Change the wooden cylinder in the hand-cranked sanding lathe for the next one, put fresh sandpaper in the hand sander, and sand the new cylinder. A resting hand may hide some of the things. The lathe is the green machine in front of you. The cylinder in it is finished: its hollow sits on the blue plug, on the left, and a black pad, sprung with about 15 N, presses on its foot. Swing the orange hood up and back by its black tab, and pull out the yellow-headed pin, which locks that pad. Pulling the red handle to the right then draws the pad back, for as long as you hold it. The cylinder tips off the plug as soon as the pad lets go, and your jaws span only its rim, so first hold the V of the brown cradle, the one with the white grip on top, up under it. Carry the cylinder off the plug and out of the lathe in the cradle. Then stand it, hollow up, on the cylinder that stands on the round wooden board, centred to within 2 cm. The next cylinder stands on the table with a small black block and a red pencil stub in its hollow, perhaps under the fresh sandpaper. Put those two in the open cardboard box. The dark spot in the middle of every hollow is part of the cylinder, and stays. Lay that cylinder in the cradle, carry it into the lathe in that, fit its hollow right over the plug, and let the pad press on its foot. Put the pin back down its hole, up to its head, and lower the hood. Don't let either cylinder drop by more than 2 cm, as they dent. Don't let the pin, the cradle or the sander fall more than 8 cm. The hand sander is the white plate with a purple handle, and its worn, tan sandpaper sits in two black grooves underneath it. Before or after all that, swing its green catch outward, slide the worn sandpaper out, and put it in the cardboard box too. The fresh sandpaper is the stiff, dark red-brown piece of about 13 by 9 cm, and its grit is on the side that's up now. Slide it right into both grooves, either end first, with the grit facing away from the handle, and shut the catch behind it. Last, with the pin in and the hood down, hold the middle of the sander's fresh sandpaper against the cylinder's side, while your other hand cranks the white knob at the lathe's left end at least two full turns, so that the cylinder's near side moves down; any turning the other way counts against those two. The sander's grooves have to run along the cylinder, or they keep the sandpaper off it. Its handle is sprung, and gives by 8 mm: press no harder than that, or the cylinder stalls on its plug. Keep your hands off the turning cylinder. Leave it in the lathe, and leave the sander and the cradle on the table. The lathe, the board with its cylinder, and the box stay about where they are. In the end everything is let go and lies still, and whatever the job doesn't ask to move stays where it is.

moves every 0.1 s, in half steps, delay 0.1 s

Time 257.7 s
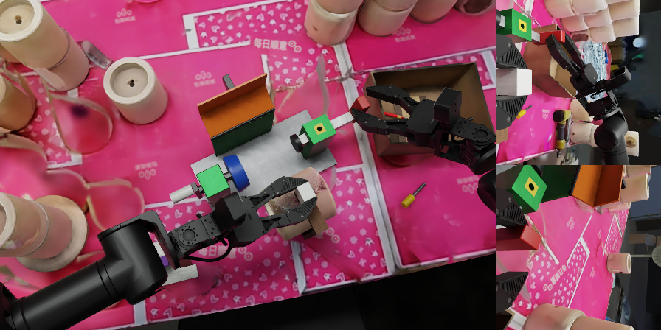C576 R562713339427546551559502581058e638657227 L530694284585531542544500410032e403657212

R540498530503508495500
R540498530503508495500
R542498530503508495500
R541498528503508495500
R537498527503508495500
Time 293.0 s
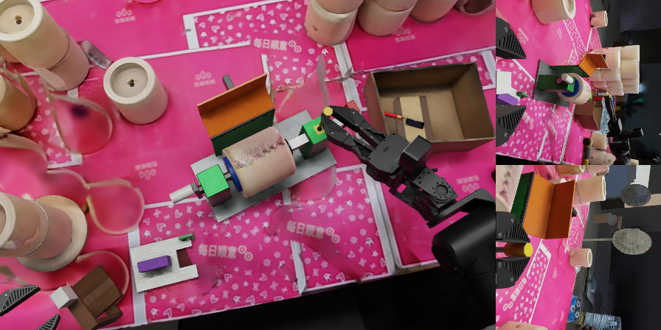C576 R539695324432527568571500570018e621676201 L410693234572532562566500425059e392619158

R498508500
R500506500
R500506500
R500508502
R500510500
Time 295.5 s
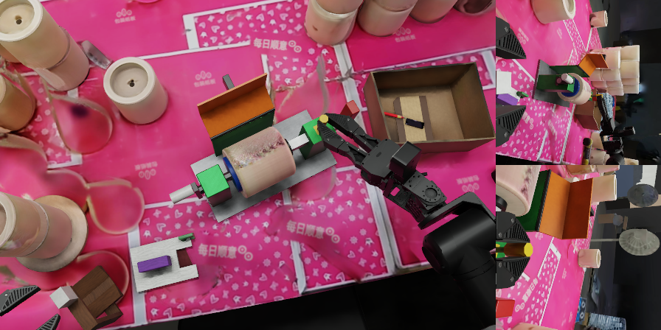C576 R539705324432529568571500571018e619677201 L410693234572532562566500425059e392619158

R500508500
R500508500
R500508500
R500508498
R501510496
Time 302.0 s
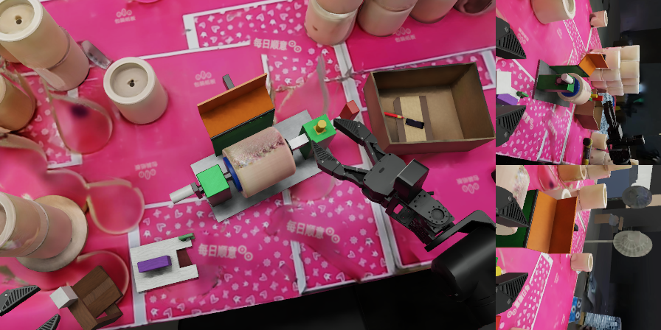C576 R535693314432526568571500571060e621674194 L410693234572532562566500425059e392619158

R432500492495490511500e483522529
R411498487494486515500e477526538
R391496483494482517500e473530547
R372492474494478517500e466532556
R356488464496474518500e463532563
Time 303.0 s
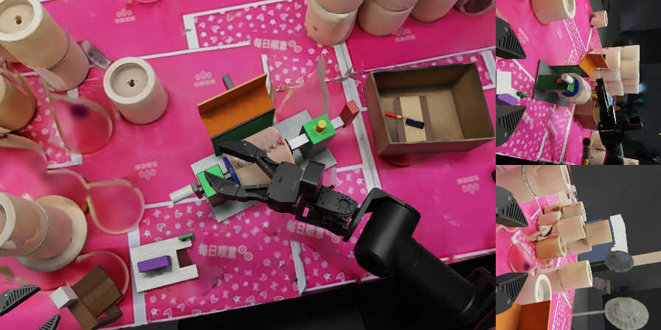C576 R473691293406514531534520592060e606685223 L410693234572532562566500425059e392619158

R367508391503460497500e452498590
R385522385504460493500e454490590
R406536386507460487500e455482588
R426552393510462484500e458476585
R447566403511466480500e461472579
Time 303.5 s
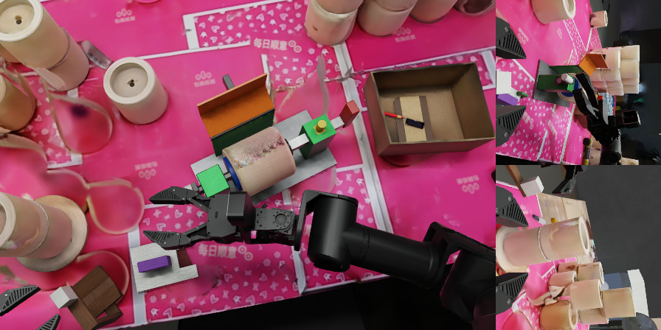C576 R447698266402521499502515599060e595682244 L410693234572532562566500425059e392619158

R468578417514470476500e464468574
R487584433514472476500e468464568
R503588451514476476500e473462562
R516586469516480477500e477462554
R521578482516482477500e479464546
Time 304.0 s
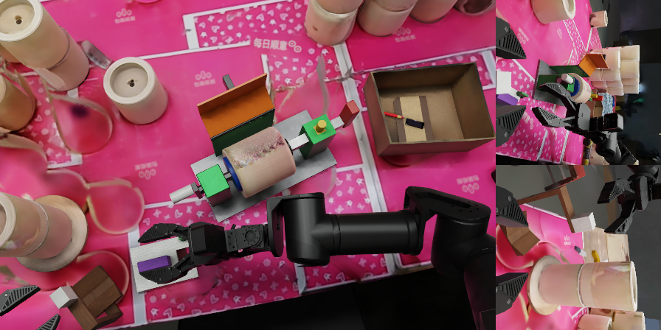C576 R445720251411542481482506598060e588674260 L410693234572532562566500425059e392619158

R524568493515486481500e483468539
R522556501512490484500e487474530
R520542503509492488500e491480521
R512524503506496493500e493488513
R504510499e497496505
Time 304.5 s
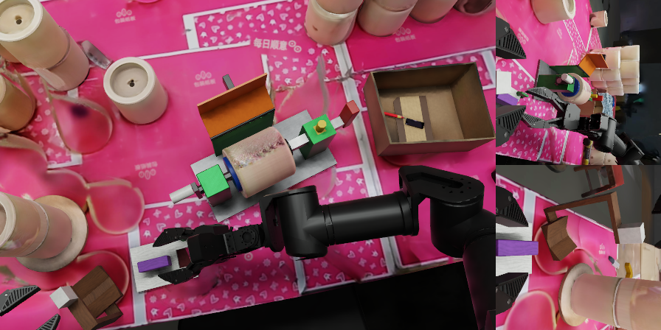C576 R450732251419554479475500597060e586668267 L410693234572532562566500425059e392619158

R499502496
R499500496
R499500496
R499500496
R499500496
R499500496
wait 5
R496506499
R494512499
R492518498
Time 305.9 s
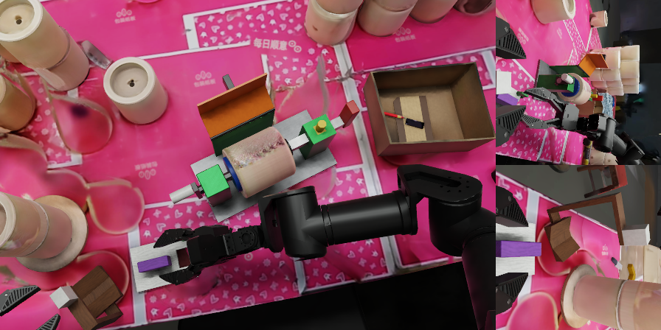C576 R449734250419554479475500597060e584668267 L410693234572532562566500425059e392619158

R492520498
R491520496
R492518498
R492516498
R494514501
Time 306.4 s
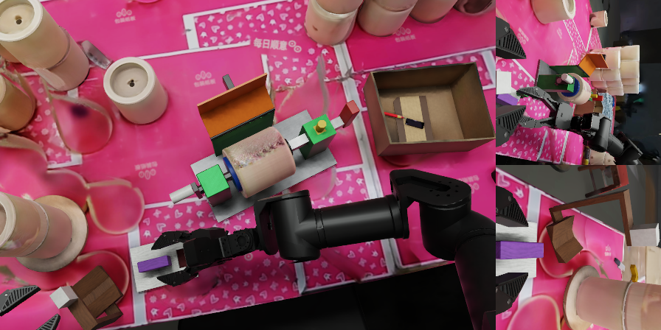C576 R447738250419554479475500597060e582670265 L410693234572532562566500425060e392619158

R494512499
R494512499
R494510499
R496510501
R496508501
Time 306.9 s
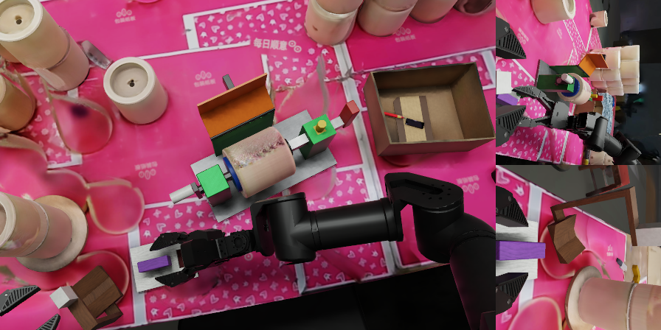C576 R446740249419554479475500597060e580671264 L410693234572532562566500425060e392619158

R496508501
R496508499
R496508499
R496510499
R496506501
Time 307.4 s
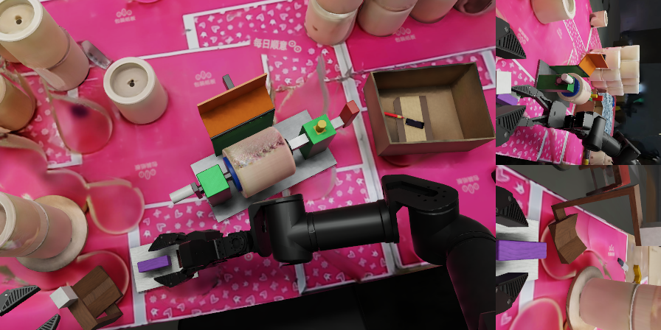C576 R445742249419554479475500597060e578672263 L410693234572532562566500425060e392619158

R498506501
R496506501
R496508501
R496508499
R498506500
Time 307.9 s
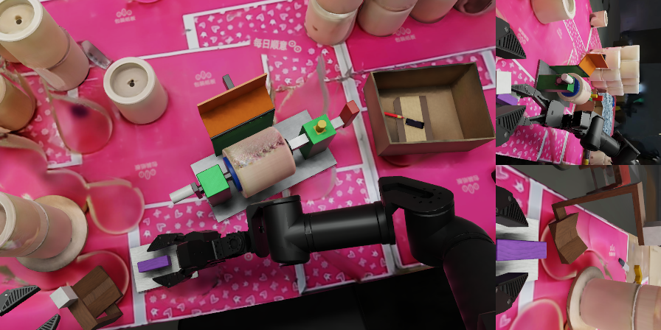C576 R444744249419554479475500597060e577673263 L410693234572532562566500425060e392619158

R498504500498502500460
R500502502500502500460
R499500504500500500460
R501500504500500500467
R501500504500500500477
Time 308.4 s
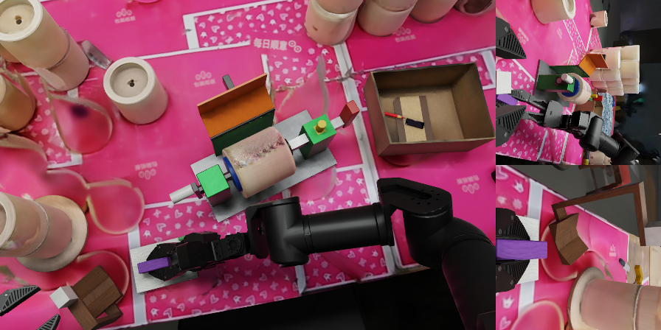C576 R443744248419554479475500597024e577673262 L410693234572532562566500425060e392619158

R501500504500502500477
R501500504500502500477
R501500504
hold
hold
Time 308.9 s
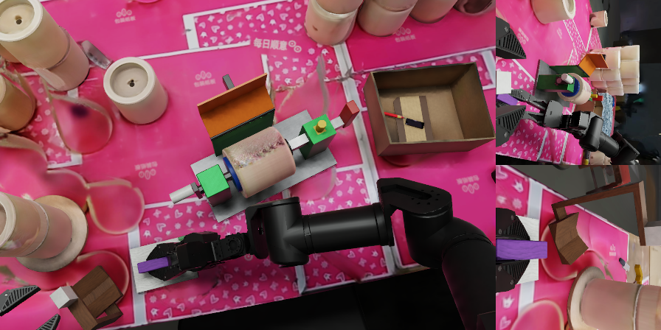C576 R443744248419554480476500597024e577673263 L410693234572532562566500425060e392619158

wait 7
R500492500
R500482500
R512456503503500505490
R523434507508498508490
R546428513513500513490
R562424515516500518490
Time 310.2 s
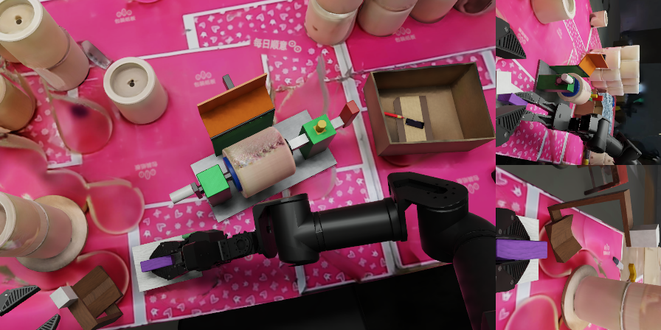C576 R448735250417552482476496597024e584670265 L410693234572532562566500425060e392619158

R582432511518500519490
R585430514520500519490
R588430512520498521490
R587428514520500521490
R585438516520500519490
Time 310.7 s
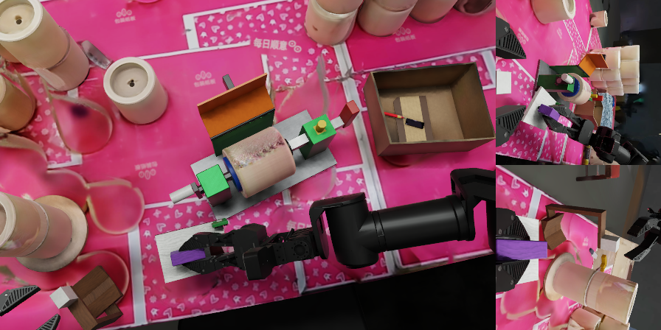C576 R470716255408538491479473594024e609660264 L410693234572532562566500425060e392619158

R583442515523500518490
R560464514516500512490
R536480506511500507490
R524484504509498506490
R524484504509498506490
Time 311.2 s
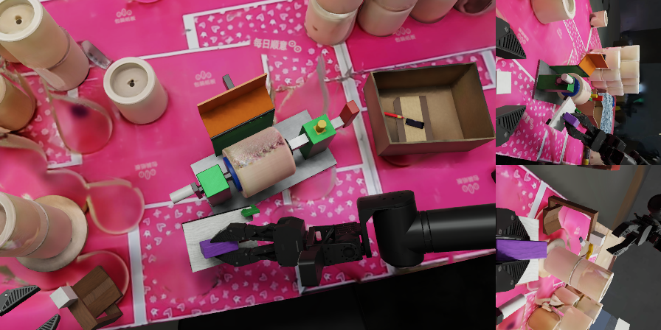C576 R483707258405530495482459589024e623652259 L410693234572532562566500425060e392619158

R525488508509500504490
R523490507507500504490
R523490505509498504490
R525492508511498505490
R526494512512500503490
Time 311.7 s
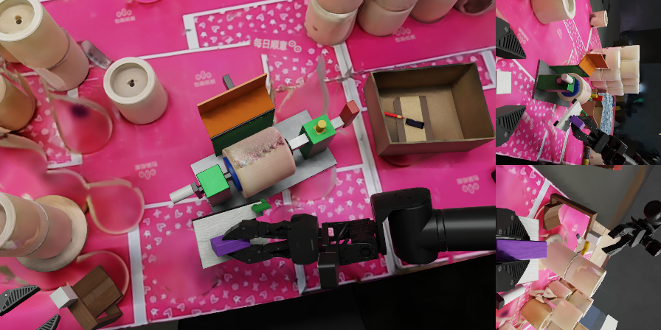C576 R490704260404526496483449585024e628649257 L410693234572532562566500425060e392619158

R526494512512500503490
R522492511511500505490
R524496514514498503490
R524500514516498502490
R525500518516500502490
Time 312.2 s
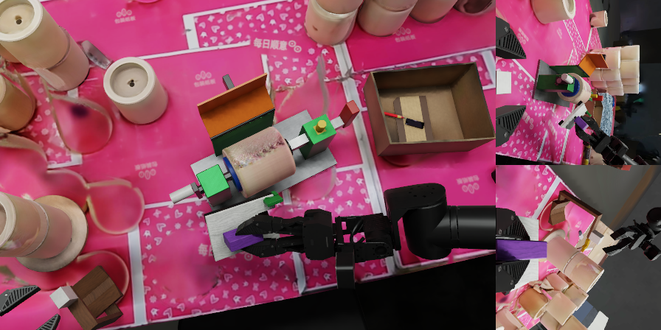C576 R495704263403525498483441579024e631646255 L410693234572532562566500425060e392619158

R525498518516498504490
R517498514512498503490
R515504516512500501490
R517504516516500502490
R520508521516498500490
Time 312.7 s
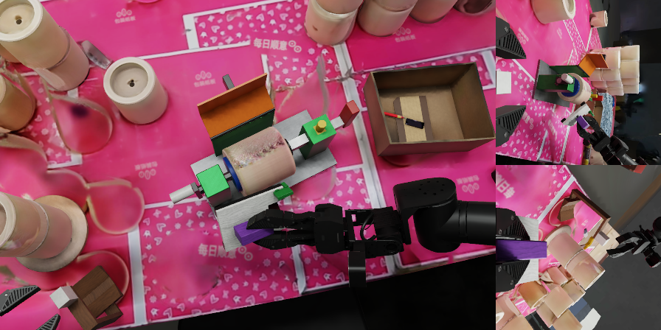C576 R501705267403523501484430569024e633644254 L410693234572532562566500425060e392619158

R520508519516498500490
R513502515512500501490
R513504513512500501490
R515504516515498499490
R516508518515498499490
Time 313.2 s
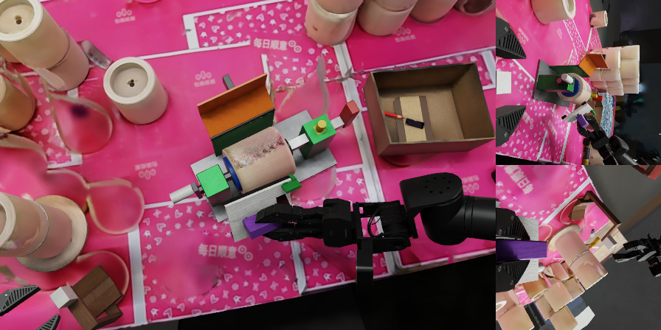C576 R505707270403524502482422560024e634643254 L410693234572532562566500425060e392619158

R513504515514500501490
R511504513512500501490
R510504511510500500490
R510504511508498500490
R510504511508498500490
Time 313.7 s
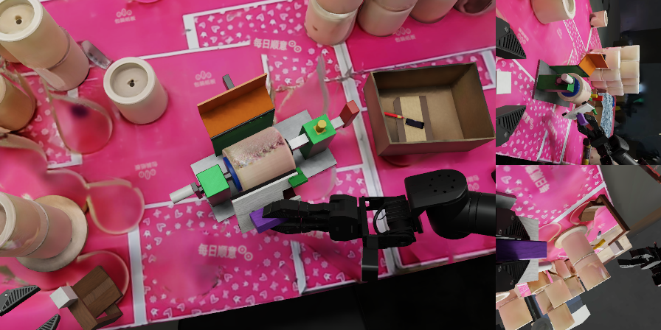C576 R508709273403524504481417552024e634642254 L410693234572532562566500425060e392619158

R509502512508500500490
R508502510508500502490
R506502510508500502490
R504502507506500499490
R503500505506500501490
